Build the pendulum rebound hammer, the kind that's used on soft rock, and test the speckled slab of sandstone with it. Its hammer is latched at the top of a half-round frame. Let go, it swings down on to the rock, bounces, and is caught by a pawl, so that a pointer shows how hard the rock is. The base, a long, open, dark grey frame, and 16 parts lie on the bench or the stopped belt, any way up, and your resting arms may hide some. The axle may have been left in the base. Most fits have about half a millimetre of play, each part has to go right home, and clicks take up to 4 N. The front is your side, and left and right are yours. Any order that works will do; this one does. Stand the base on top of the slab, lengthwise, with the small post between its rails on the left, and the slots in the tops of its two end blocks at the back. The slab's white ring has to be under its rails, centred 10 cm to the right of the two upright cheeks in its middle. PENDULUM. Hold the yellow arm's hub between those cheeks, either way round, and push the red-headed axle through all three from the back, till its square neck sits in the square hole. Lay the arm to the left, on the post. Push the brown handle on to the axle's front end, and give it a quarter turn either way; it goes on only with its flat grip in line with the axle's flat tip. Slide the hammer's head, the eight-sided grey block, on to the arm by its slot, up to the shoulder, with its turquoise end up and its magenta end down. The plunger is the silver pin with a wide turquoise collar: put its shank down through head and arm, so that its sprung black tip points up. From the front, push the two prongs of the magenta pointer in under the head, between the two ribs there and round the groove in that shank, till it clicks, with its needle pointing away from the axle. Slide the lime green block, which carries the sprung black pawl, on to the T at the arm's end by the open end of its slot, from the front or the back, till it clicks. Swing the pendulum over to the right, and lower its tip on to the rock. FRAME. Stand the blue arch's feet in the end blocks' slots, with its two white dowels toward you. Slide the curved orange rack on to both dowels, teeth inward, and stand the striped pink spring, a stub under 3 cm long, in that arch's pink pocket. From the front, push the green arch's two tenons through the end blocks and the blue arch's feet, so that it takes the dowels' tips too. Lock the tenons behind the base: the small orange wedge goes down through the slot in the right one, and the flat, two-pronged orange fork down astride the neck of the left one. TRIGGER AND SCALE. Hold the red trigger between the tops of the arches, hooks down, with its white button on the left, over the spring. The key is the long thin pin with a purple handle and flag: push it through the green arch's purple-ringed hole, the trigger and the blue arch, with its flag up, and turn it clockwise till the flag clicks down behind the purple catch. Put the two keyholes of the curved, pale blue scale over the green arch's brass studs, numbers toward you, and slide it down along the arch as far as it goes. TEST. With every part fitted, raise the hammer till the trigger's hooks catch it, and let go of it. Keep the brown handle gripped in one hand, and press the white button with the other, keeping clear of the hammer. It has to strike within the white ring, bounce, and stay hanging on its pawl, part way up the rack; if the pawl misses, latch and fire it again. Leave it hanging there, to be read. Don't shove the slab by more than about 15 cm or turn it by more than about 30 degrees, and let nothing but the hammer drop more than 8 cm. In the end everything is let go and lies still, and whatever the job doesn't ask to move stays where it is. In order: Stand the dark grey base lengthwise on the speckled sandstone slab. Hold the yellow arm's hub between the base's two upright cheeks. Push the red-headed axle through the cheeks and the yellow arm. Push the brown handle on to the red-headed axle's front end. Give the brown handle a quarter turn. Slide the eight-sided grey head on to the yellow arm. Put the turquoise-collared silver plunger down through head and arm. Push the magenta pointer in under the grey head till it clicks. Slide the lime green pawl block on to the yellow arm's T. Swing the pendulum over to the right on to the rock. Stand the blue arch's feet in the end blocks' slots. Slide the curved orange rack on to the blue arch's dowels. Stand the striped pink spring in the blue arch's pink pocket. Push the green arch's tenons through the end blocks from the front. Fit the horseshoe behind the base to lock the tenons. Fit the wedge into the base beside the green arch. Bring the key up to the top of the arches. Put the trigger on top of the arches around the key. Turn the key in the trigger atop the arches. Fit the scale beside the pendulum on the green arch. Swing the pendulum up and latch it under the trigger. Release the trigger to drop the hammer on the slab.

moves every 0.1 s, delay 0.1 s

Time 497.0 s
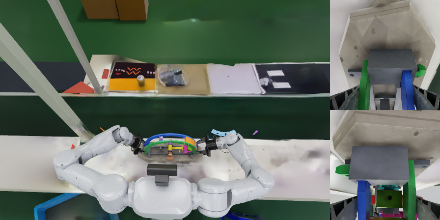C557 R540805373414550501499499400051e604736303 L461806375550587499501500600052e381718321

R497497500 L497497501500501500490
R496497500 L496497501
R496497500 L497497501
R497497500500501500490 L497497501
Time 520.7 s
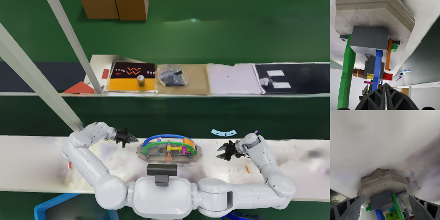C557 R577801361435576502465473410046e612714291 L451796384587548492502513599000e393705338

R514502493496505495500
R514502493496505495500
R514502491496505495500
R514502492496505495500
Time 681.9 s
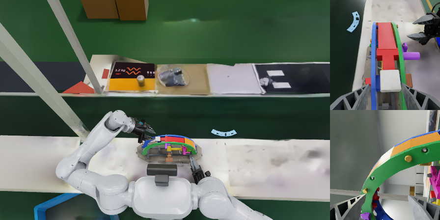C557 R534785351467479592490598519045e597743259 L479757373573568496496498400035e383729318

R513505504499503492500
R514506504499502492500
R514505504499502492500
R513505504499502493500e502494497
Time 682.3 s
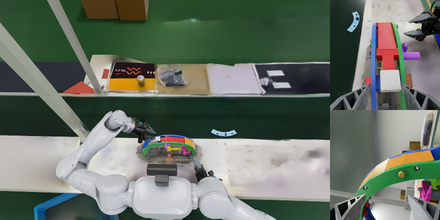C557 R539787353469483594502598518045e598741259 L479757373573568496496498400035e383729318

R513505503499502493500e502495497
R514506503499503492500
R514507503498503492500
R514506504498502492500
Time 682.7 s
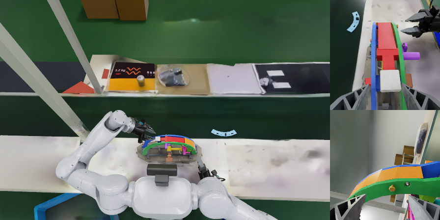C557 R544789354471488595512598516045e599738259 L479757373573568496496498400035e383729318

R513505504499502492500
R513504504499502492500
R513505503499502492500
R513505504499501492500
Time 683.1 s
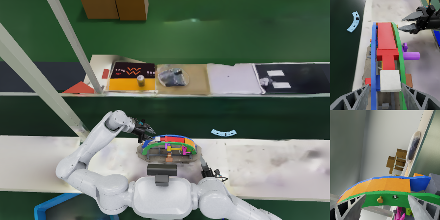C557 R549791356473493596523596514045e601736260 L479757373573568496496498400035e383729318

R514506504498501492500
R513505504499502492500
R513505504499502492500
R513505504498501492500
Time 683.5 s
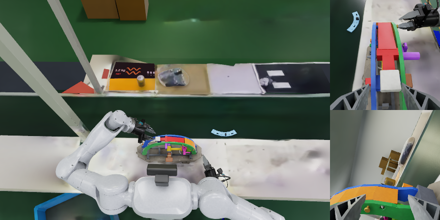C557 R554794358475497597533594511045e603734262 L479757373573568496496498400035e383729318

R514505504498501492500
R514505504499501492500e503495501
R513505504499501492500
R514505504499501492500
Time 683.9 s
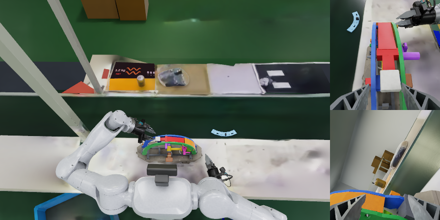C557 R560796359477502597543590508045e604732263 L479757373573568496496498400035e383729318

R513505504498501492500
R514505504498501492500
R513504504499500492500
R513504504499500492500
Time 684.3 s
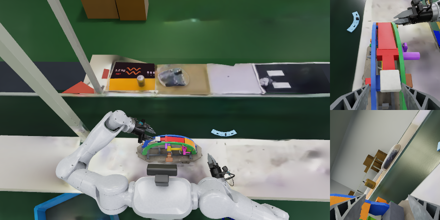C557 R565798361478507597552585505045e606730265 L479757373573568496496498400035e383729318

R514504505498501492500e501496499
R514504505498501492500e501497498
R514505503498501492500
R514506503498501492500
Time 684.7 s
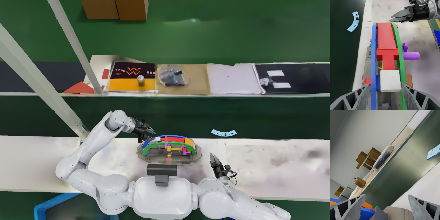C557 R570801362481512597562579502045e607728266 L479757373573568496496498400035e383729318

R513504505499500492500
R513504505499500492500
R513504505498500492500
R513505505498500492500e501497499
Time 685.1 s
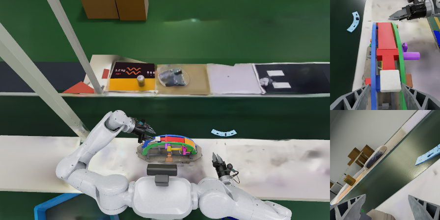C557 R575803364483517597570572500045e607727267 L479757373573568496496498400035e383729318

R513504505498500492500e500499497
R514505503498501493500
R512505504498500493500
R513505506498499492500
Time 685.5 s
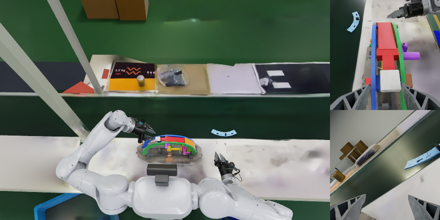C557 R580805366485521597577564498045e608725268 L479757373573568496496498400035e383729318

R513504507498499491500
R513504507498500491500
R511503506499500493500e500500499
R510503508498499493500e499501498
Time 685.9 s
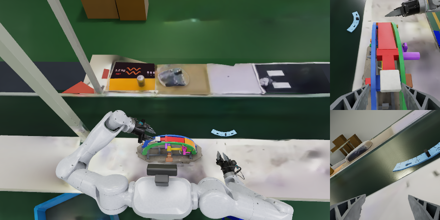C557 R585807368487525596584555497045e609724270 L479757373573568496496498400035e383729318

R512504509497500493500
R511503510498500492500
R511502511498499491500
R509502509498499493500
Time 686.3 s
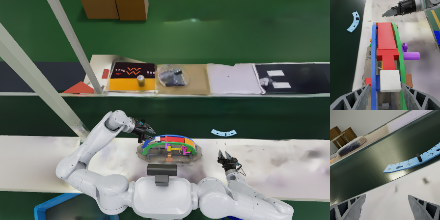C557 R589809372490531595589545495045e609724270 L479757373573568496496498400035e383729318

R509501510498499493500
R508502511498499493500
R509502513498499492500
R509502513498499492500
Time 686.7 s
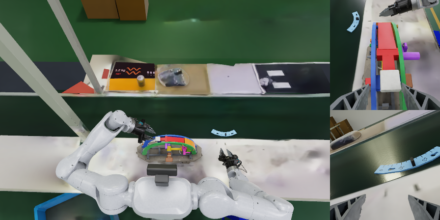C557 R592811376492535593593535494045e609724272 L479757373573568496496498400035e383729318

R509501512498499493500
R509501512498499493500
R509502513498498493500
R509501514498498493500
